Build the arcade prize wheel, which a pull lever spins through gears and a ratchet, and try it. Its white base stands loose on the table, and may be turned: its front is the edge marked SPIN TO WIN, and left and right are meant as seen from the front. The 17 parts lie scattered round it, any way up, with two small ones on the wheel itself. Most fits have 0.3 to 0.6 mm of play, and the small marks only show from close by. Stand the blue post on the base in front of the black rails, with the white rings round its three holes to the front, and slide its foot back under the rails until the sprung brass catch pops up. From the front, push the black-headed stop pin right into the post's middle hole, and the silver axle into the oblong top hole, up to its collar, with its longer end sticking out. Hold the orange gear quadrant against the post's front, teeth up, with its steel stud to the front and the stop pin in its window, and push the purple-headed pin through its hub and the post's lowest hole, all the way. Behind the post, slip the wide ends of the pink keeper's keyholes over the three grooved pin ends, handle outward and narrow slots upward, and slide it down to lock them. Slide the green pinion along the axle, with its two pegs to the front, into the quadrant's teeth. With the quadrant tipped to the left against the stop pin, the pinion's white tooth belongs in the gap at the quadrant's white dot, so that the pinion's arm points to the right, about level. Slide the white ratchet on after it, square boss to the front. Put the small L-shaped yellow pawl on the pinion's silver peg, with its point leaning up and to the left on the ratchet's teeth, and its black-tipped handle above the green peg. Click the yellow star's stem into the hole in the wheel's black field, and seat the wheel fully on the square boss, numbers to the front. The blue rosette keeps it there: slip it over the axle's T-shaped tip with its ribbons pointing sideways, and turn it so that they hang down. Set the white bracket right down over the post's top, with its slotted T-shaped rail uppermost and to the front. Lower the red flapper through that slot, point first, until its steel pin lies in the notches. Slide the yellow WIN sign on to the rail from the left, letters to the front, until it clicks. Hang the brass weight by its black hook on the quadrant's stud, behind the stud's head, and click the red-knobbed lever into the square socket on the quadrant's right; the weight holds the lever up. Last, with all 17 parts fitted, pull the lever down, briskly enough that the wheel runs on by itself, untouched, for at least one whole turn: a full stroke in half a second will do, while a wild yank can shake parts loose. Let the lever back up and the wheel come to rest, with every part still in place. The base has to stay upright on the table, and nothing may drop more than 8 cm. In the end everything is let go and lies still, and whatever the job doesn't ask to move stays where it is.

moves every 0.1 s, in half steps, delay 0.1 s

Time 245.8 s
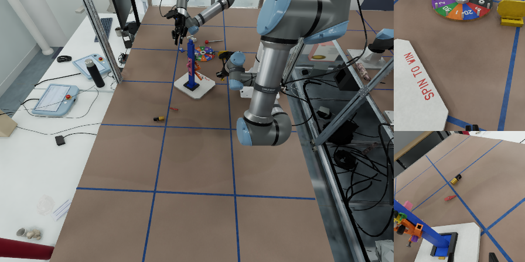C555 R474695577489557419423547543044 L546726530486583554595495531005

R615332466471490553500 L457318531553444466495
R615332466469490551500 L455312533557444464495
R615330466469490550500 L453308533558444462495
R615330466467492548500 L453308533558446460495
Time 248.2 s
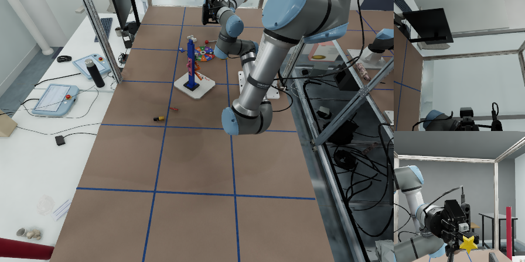C555 R525619562478493403402501522044 L520617549469506595504400507005

L500496502
hold
hold
hold
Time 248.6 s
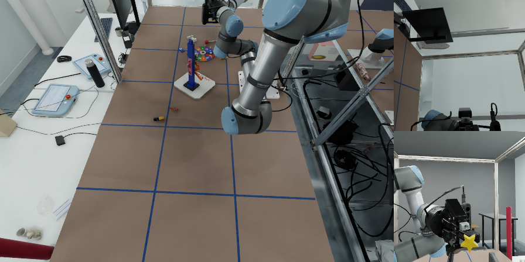C555 R526619562478493403402501522044 L519616549470506595503400507005

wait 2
R497498486
R495496472
R492496463
R491496457
R491496455
R489496455500502498500
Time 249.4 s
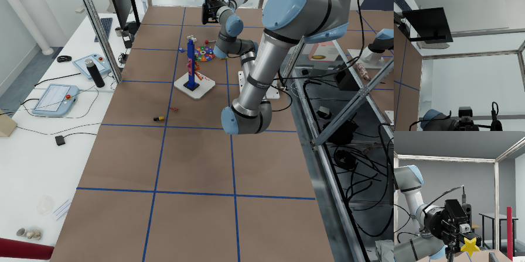C555 R525618559478493403402501522044 L519616549470506595503400507005

R492498459
R492498465
R493498471
R493498475
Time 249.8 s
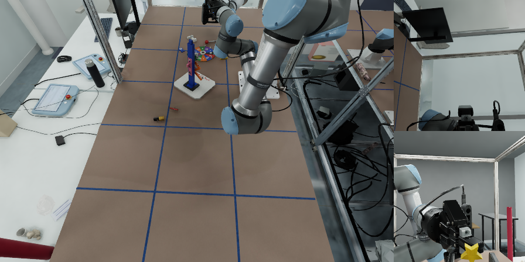C555 R524618554478493403403502522044 L519616549470506595503400507005

R496498482
R497500488
R497500492500500500460
R500500496500500500460
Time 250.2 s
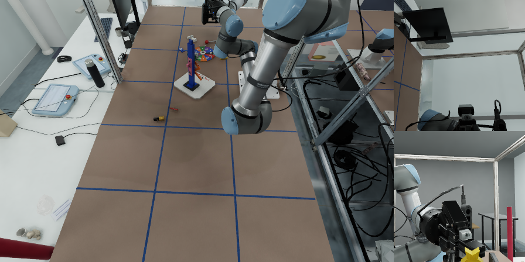C555 R523618551477493403403502522044 L519616549470506595503400507005

R500500498500500500460
hold
R500500500500500500466
R500500500500500500474
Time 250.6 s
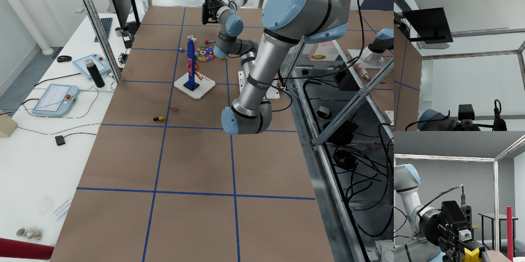C555 R523618551477493403403502523026 L519616549470506595503400507005

R500500500500500500474
R500500500500500500474 L500500500500500500514
L500500500500500500513
L500500500500500500513
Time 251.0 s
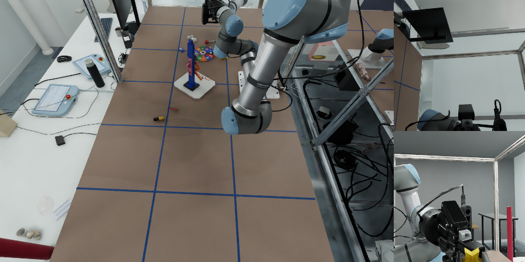C555 R523618551477493403403502523026 L519616549470506595503400507005

L500500500500500500513
L505498485
L509498471
L515496452
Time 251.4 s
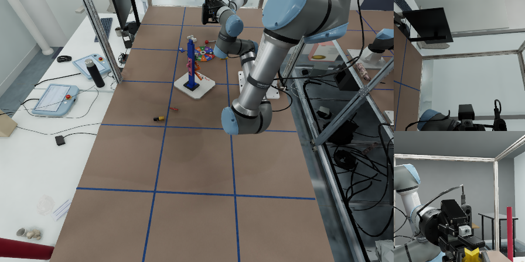C555 R523618551477493403403502523026 L520616549470506595503400507018

L520496440
L521494433
L523494431
R501516510506502497490 L520496440
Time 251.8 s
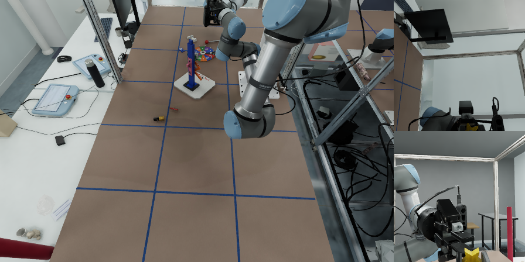C555 R523618551477493403403502523026 L522616542470506595503400507018

R502532518512504495490 L517496448
R504566540523508488490 L510498465
R508594557532512483490 L508498477
R512624577544514475490 L503498488
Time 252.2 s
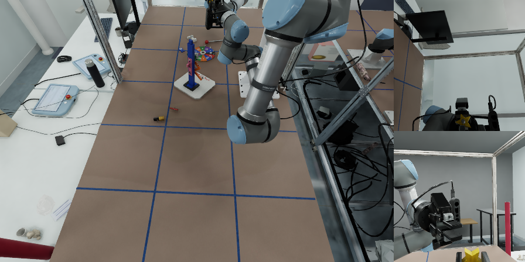C555 R523621553476498403403503524026 L524616536470506595503400507018

R514644591551516470490 L501498494
R516656599557518468490
R517662605559520468490
R517666607561520465490
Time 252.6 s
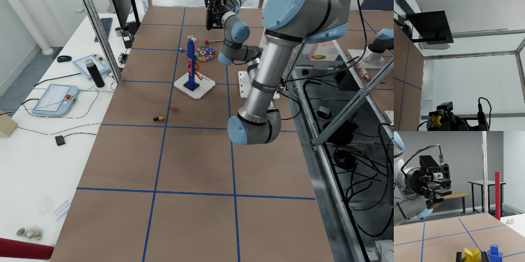C555 R524637563470520407406508532026 L524616535470506595503400507018

R517668609561520465490
R518668611561518465490
R520668611561518465490
R520668613561518465490
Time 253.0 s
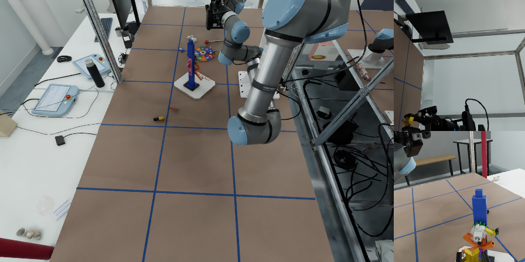C555 R526658576468547418410512542026 L524615535470506595503400507018

R520668613561518463490
R520668613561520463490
R520668613561520463490
R520668613561520463490
